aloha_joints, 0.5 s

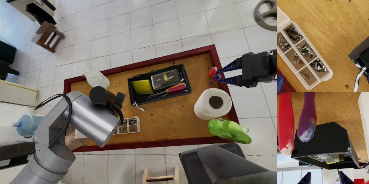R joints -16 -38 5 -125 -70 76 61, 358 -79 140, 30 65 -70, -90 43 1, 36. L joints -85 102 -75 -126 84 78 -6, 339 366 196, 25 24 -94, 71 -71 1, 102. Camera 208 138 703, 33 20 -92, -25 -92 -29
[-1.476, 1.773, -1.318, -2.207, 1.461, 1.365, -0.104, 0.99, -0.282, -0.663, 0.090, -2.178, -1.218, 1.319, 1.066, 0.35]

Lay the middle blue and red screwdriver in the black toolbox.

[-1.476, 1.773, -1.318, -2.207, 1.461, 1.365, -0.104, 1.00, -0.074, -0.610, 0.002, -2.236, -1.166, 1.231, 1.044, 0.34]
